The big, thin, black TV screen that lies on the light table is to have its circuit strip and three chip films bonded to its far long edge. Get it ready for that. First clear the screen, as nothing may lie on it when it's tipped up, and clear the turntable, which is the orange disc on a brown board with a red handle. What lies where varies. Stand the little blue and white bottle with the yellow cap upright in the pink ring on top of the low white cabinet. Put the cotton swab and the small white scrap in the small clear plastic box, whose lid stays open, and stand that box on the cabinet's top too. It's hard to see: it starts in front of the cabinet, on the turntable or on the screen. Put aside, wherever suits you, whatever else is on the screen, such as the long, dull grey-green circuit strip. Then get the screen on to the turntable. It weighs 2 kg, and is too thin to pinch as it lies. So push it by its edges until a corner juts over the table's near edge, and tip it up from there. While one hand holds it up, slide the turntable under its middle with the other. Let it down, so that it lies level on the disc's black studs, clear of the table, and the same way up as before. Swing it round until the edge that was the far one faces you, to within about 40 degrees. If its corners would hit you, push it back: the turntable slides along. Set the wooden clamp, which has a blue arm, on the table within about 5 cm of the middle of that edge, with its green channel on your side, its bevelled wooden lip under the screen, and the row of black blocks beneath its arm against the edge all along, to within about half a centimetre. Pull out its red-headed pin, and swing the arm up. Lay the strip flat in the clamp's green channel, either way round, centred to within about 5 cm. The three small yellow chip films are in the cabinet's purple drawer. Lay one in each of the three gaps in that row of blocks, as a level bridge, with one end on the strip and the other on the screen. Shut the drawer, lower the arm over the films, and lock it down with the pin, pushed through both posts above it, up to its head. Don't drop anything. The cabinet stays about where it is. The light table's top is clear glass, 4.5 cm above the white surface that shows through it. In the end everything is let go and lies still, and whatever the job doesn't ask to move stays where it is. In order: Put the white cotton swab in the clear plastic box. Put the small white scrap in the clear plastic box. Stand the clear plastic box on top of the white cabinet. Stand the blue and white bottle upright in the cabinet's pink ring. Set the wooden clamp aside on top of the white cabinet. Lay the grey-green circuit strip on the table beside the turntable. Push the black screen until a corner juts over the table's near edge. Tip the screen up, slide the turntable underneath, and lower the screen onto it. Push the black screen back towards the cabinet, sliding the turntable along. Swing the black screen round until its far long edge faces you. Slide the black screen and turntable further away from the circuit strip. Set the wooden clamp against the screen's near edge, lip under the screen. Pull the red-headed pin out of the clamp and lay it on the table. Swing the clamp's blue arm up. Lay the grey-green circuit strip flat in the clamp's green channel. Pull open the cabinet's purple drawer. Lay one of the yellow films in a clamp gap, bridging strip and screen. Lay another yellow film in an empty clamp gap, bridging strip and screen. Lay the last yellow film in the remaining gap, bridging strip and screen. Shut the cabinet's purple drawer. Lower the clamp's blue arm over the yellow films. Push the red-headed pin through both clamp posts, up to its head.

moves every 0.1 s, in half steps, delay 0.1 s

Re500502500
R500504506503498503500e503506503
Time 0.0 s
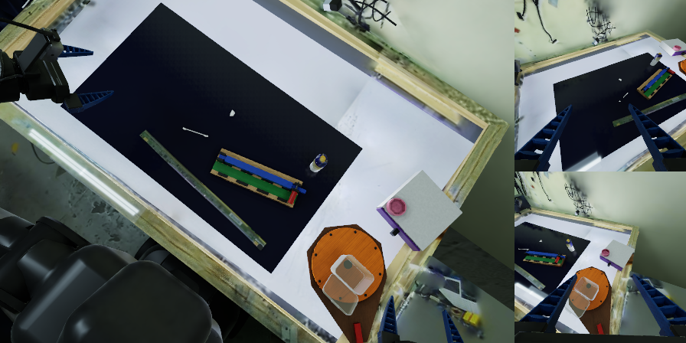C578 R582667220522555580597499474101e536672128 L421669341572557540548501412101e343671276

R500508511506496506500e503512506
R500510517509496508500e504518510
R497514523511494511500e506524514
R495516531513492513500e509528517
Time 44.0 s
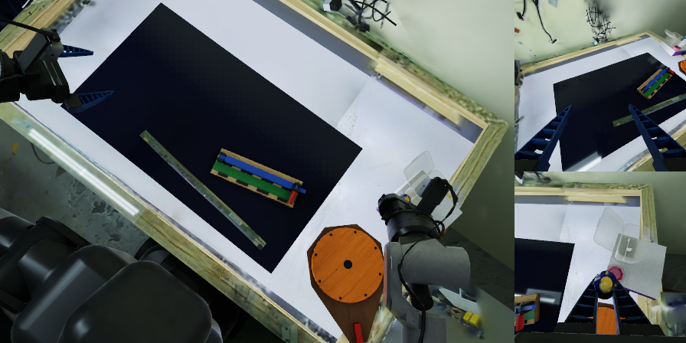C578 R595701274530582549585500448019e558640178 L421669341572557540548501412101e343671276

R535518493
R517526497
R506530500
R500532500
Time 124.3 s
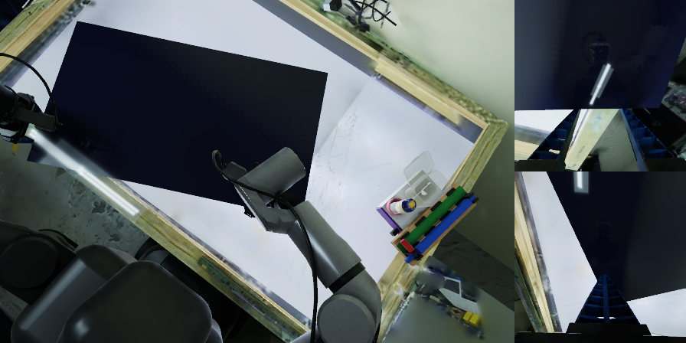C578 R510720278500600500552500585000e538633222 L351730330500600500478500402070e345635271

L524500507
L525500506
L530500507
L533500507
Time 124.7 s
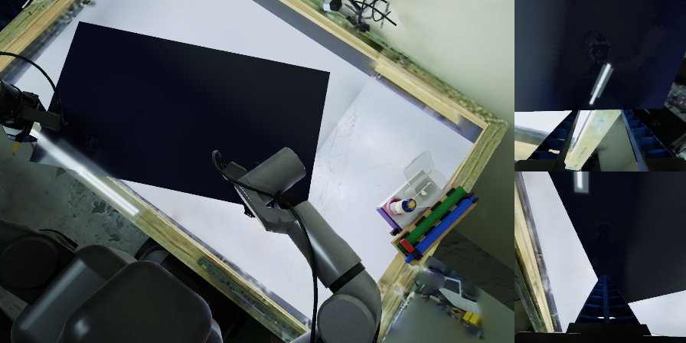C578 R510720278500600500552500585000e538633222 L354730331499600500479500402070e345635273

L540500508
L534498508
L533498507
L533500507
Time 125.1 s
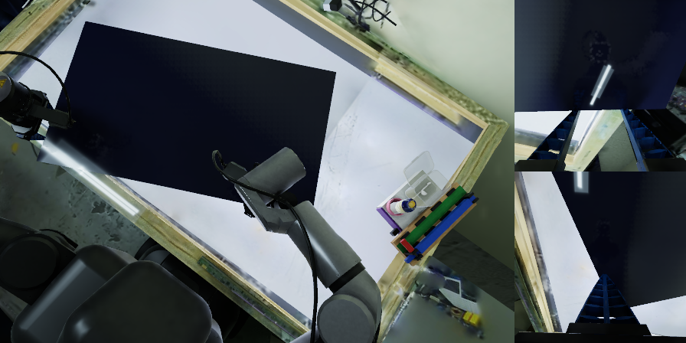C578 R510720278500600500552500585000e538633222 L359730332499600500479500402070e346635275

L538500510
L534498508
L534498508
L535498507
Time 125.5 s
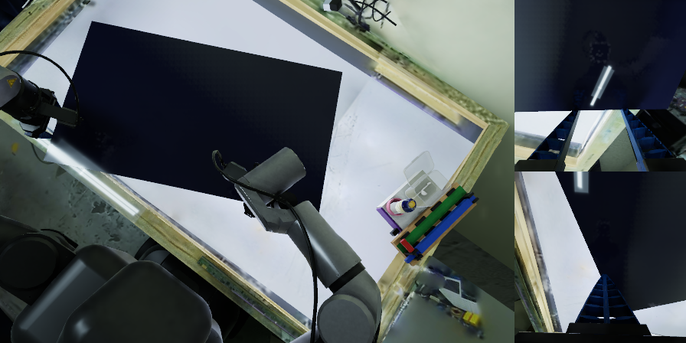C578 R510720278500600500552500585000e538633222 L364731334499600500479499402070e348635277

L540498508
L534498508
L531500508
L534500508
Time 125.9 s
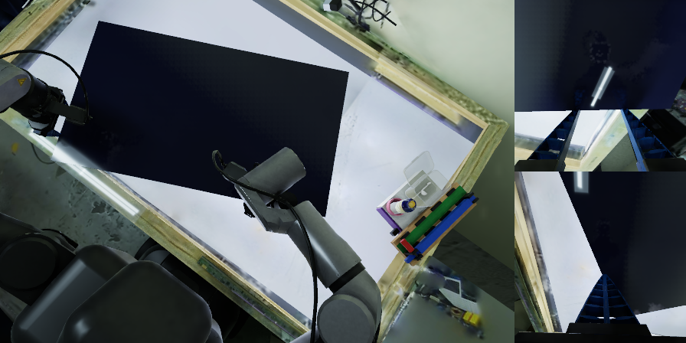C578 R510720278500600500552500585000e538633222 L369730335499600500479499402070e349635280

L540498508
L535498507
L533498507
L534498508
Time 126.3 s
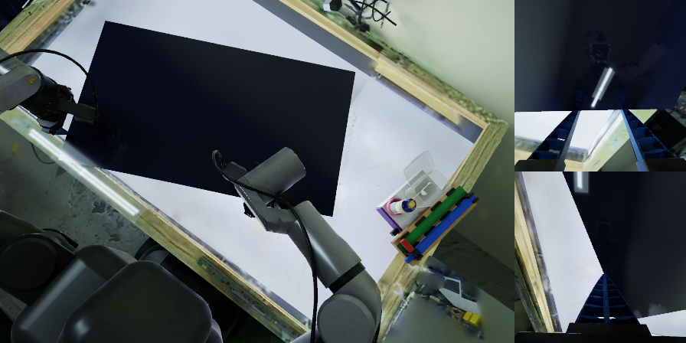C578 R510720278500600500552500585000e538633222 L374731336499600500479499402070e351636283

L538498510
L534498508
L531498508
L534498508
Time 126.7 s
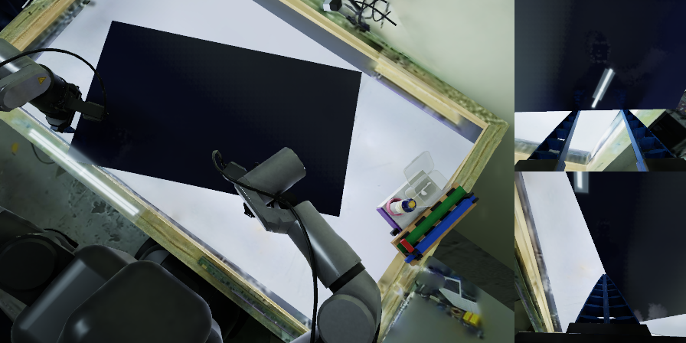C578 R510720278500600500552500585000e538633222 L380731337498600500478499402070e353636285

L535498510
L531498508
L528498508
L528498508
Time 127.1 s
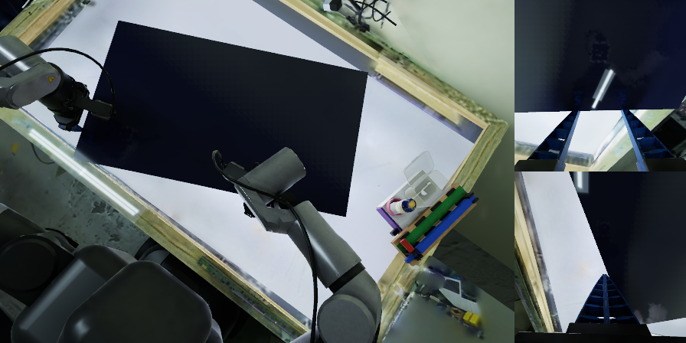C578 R510720278500600500552500585000e538633222 L384731339498600500478499402070e355637288

L528496508
L525496508
L524498507
L520498506
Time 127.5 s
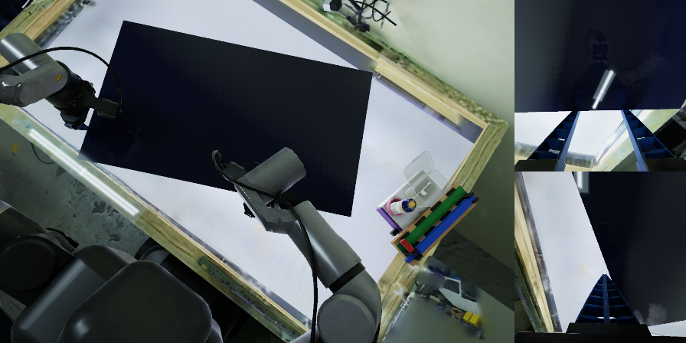C578 R510720278500600500552500585000e538633222 L388731340498600500478499402070e357637290

L520496506
L520496506
L520498506
L517498506
